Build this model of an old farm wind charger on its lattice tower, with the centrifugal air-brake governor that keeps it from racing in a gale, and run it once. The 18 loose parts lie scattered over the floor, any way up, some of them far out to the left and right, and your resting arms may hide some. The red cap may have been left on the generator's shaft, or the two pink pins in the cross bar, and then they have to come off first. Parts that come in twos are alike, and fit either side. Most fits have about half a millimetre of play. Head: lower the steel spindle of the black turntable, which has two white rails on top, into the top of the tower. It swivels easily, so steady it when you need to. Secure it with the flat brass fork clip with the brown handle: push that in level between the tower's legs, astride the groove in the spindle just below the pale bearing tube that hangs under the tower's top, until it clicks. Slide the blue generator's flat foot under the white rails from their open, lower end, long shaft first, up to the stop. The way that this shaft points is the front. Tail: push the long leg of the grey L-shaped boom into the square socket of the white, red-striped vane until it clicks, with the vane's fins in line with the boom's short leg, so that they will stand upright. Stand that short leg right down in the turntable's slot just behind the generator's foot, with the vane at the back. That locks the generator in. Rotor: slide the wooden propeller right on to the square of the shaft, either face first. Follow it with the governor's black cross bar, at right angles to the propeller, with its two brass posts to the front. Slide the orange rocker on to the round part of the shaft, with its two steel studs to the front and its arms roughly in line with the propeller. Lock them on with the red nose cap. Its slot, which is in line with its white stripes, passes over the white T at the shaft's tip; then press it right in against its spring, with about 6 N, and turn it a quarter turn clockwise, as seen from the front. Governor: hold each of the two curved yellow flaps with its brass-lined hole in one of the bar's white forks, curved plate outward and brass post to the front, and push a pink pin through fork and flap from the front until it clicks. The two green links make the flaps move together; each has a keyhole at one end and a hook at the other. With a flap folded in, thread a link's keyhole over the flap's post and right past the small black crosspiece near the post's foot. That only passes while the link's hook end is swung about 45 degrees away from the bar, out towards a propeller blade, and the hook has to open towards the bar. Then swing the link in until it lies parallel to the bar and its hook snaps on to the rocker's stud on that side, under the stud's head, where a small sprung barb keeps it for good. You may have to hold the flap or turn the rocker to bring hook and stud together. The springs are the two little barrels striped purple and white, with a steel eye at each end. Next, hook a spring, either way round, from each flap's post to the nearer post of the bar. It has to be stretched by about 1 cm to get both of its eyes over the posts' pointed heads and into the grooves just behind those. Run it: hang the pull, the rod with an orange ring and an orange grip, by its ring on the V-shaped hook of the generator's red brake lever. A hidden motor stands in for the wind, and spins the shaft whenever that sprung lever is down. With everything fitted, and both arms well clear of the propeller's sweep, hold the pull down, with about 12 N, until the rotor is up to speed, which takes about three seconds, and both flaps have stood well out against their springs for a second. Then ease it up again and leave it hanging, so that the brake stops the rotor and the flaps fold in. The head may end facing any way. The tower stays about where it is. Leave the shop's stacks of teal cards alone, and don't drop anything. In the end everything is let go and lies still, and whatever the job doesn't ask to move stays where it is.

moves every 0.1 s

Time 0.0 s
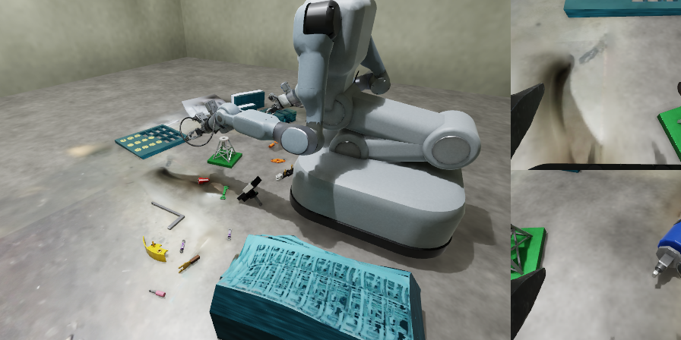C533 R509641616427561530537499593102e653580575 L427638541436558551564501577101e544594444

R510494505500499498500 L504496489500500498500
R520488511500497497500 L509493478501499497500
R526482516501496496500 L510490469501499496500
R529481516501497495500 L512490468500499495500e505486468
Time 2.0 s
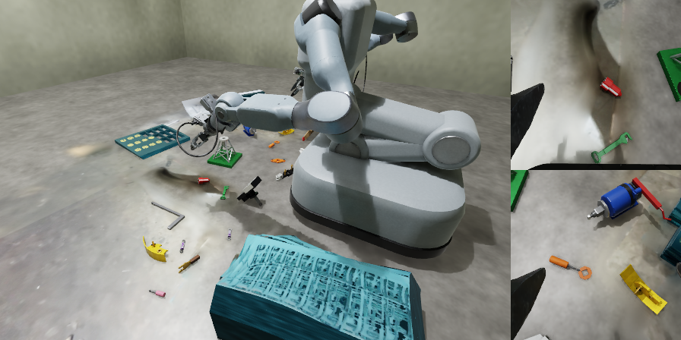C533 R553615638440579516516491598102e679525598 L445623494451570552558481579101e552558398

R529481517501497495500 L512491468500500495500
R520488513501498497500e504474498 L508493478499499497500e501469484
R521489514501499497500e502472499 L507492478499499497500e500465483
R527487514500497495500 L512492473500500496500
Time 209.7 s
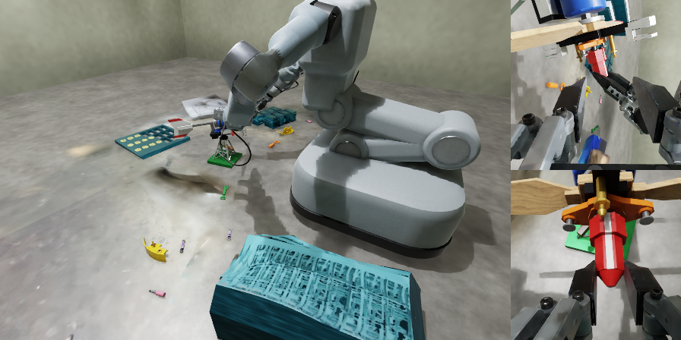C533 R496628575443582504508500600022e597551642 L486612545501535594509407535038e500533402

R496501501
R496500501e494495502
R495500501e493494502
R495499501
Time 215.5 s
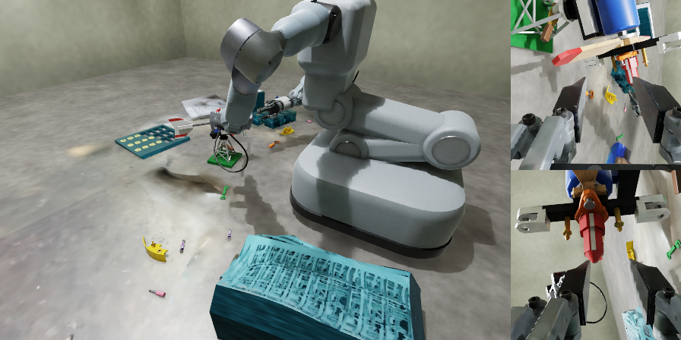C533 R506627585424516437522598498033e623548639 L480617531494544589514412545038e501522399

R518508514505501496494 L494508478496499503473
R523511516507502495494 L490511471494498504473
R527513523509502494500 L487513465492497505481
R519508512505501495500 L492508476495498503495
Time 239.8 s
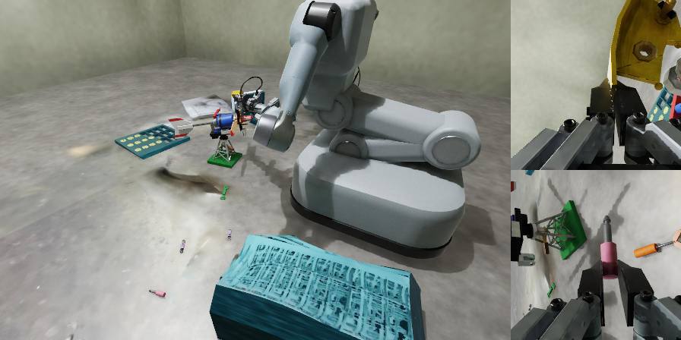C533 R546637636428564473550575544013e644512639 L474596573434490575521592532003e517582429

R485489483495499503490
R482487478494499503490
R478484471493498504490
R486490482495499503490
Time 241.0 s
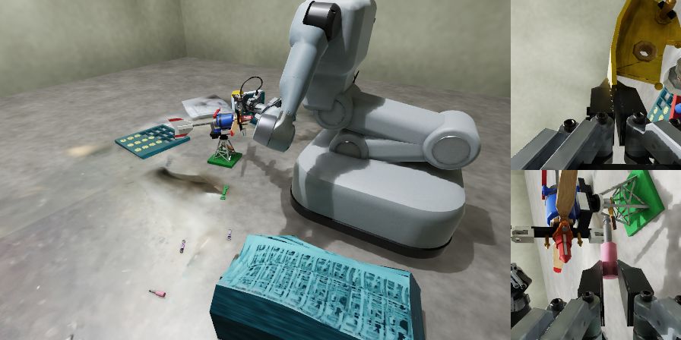C533 R527623609423544454536590526013e641519640 L474596573434490575521592532003e517582429

R486489483496499503490e502511498
R482486478494499503490e501514497
R480484470492498504490
R488490483495499503490
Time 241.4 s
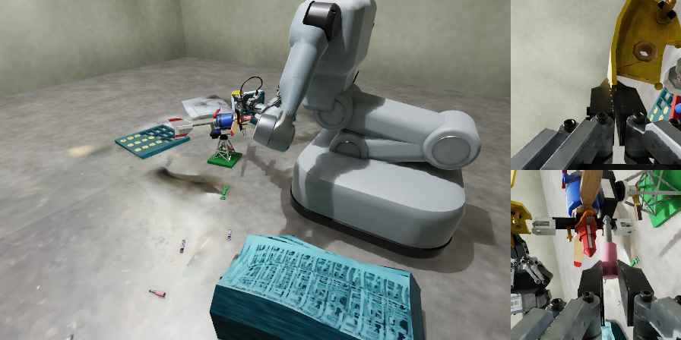C533 R521618601422537449532593519013e641524639 L474596573434490575521592532003e517582429

R488490483495499502490
R483487478493499503490
R478483471492498505490
R487489483496499503490
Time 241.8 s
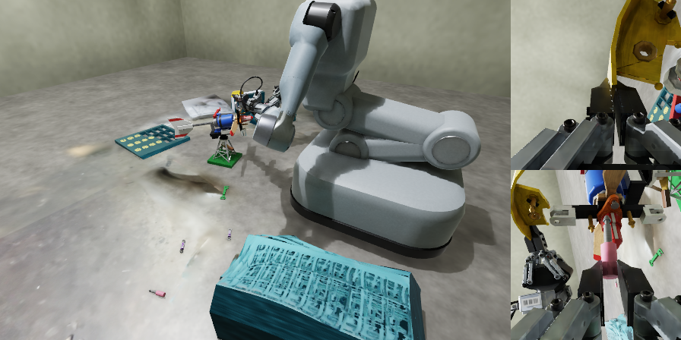C533 R515613592422529445528595512013e639530639 L474596573434490575521592532003e517582429

R487489484496499503490
R482487479494498503490
R478483472492498504490
R486488484495499503490
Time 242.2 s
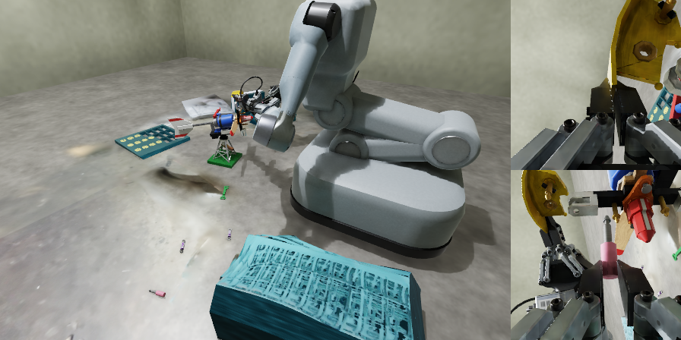C533 R509608584422522441523597504013e637536639 L474596573434490575521592532003e517582429

R487490485495499503490
R485489483495499503490
R484489481495499503490
R487490485496499502490
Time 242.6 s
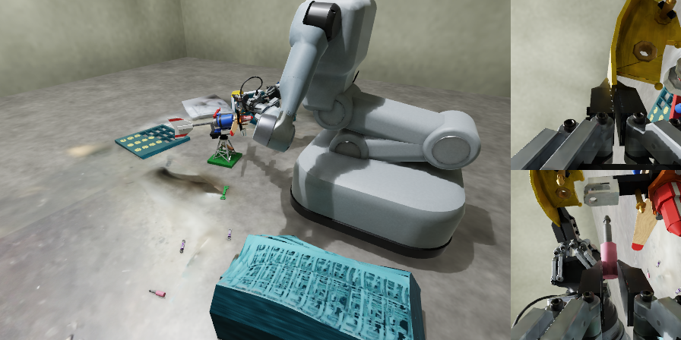C533 R504605578422515439520598499013e635541638 L474596573434490575521592532003e517582429

R490492489496499502490
R489496496
R489500501
R489501503
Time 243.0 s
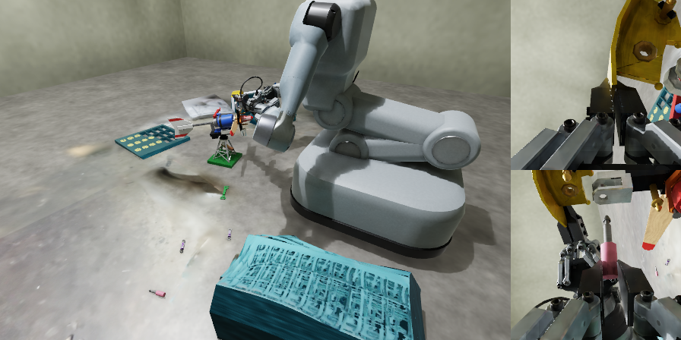C533 R500604575423512437519598496013e632545637 L474596573434490575521592532003e517582429

R490501502
R491501501
R491501502
R491501502
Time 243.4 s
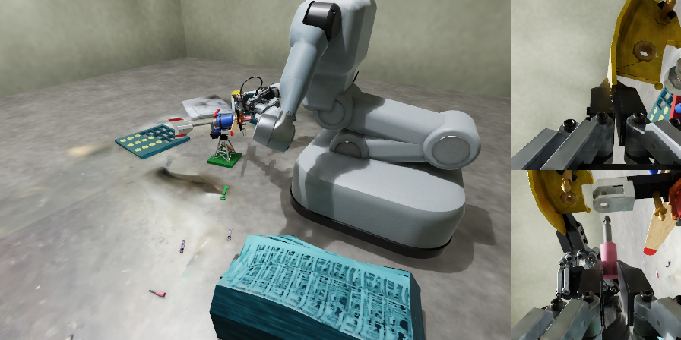C533 R497604575423512437519598496013e630547637 L474596573434490575521592532003e517582429

R494500502
R497500502
R498500502e497497503
R498500502e497497503
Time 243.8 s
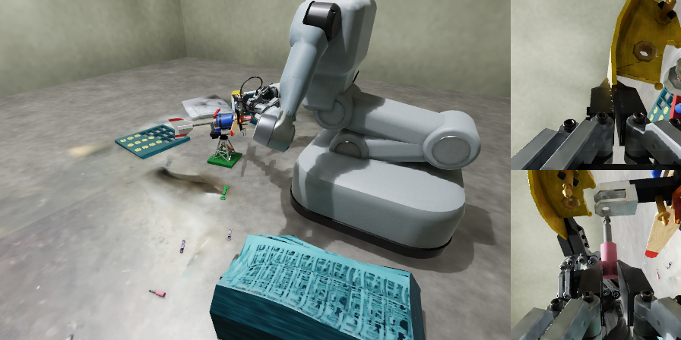C533 R496604574423512437518598496013e629548637 L474596573434490575521592532003e517582429

R499500502
R500501503
R500501502
hold
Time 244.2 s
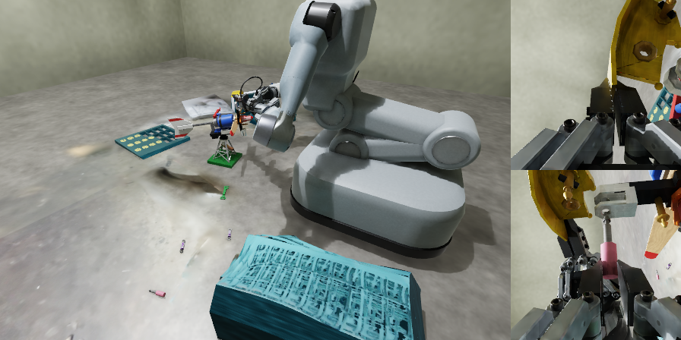C533 R496604575423512438519598496013e629547638 L474596573434490575521592532003e517582429

hold
hold
hold
L500501497501500500498
L500501495502499500498
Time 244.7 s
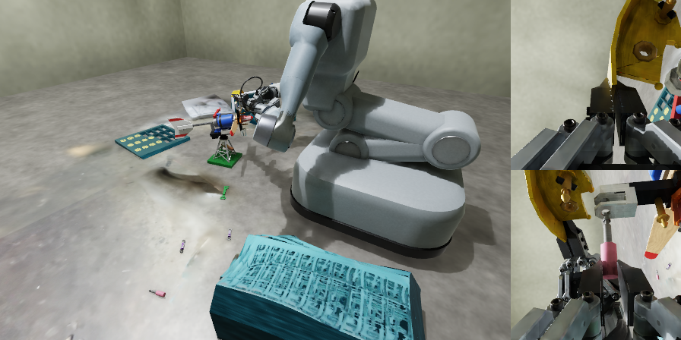C533 R495604575423512438519598496013e629547638 L474595573434489574521592533003e518582429

L499503494502498500498
L499503494502498499498e516505499
L500502497e514504499
L499503498
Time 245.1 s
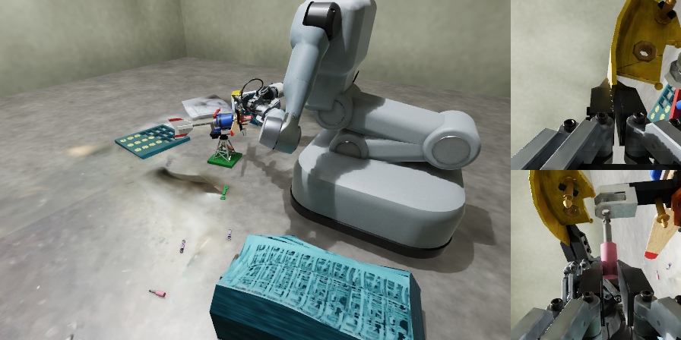C533 R495604575423512438519598496013e629547638 L474596571432487573521591535003e522583429

L500504499
L501507499
L501506499
L501506500
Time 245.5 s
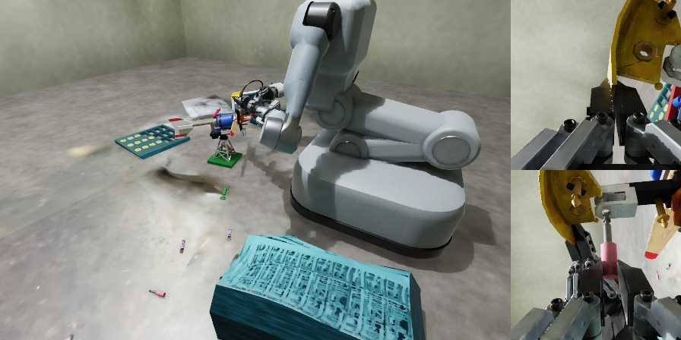C533 R495604575423512438519598496013e629547638 L474597571432488573521591535003e523583429

L502507500e513505501
L502507500e514505500
L500509498
L500508499
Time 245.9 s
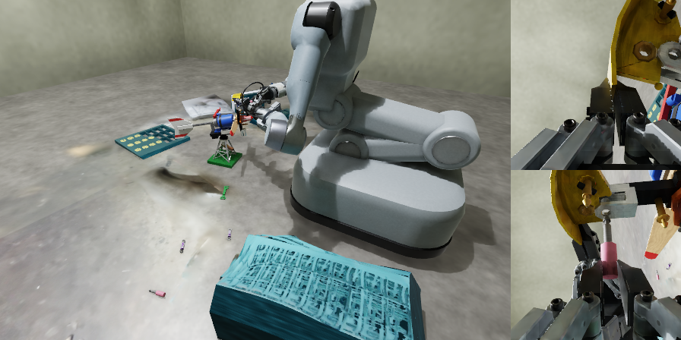C533 R495604575423512438519598496013e629547638 L474600571432488573521591535003e526585429

L500506499
L501506499
L501507499e511504501
L501506500e512504501
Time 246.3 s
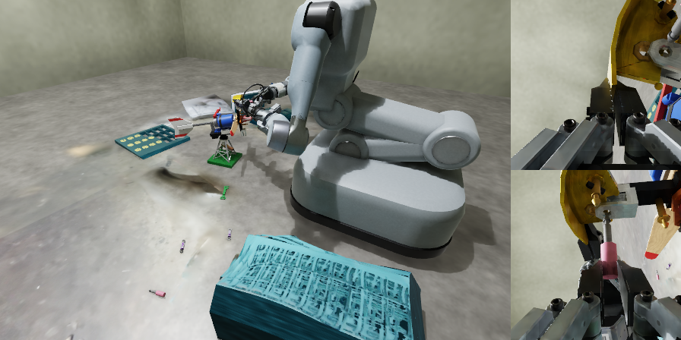C533 R495604575423512438519598496013e629547638 L475601571433487573521591535003e528585429

L500508499
L501509499
L501507499
L500504499
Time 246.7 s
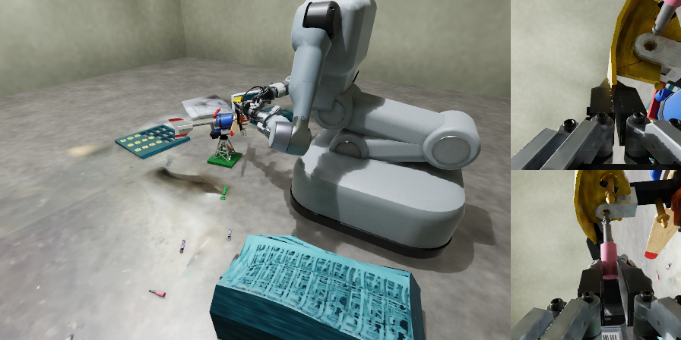C533 R495604575423512438519598496013e629547638 L475604571432488573521591535003e530586430

hold
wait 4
R499500498500501501490 L500501501
R498501496 L501501501
R499501494
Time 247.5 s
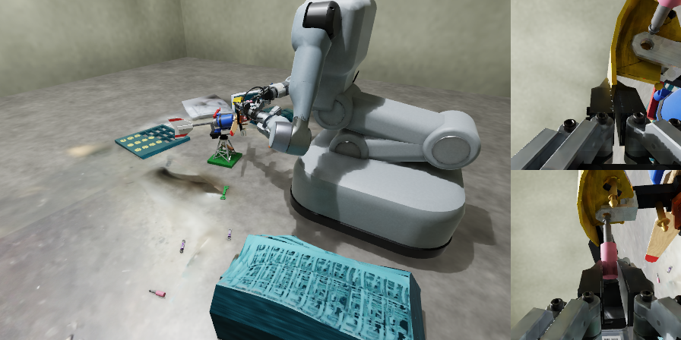C533 R495604575422511439518598496013e629548638 L475604571432488573521591535003e530586430

R500500495
R499500497
R498500497
R498500497
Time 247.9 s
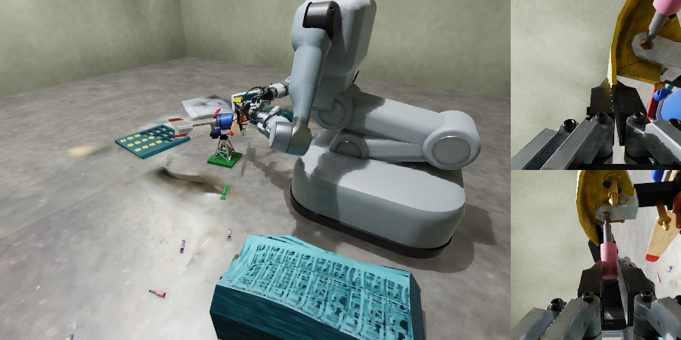C533 R494604575422511439518598496013e629548637 L475604571432488573521591535003e530586430

R497500499 Le508502501
R497501499 Le509502501
R497500499
R497500498
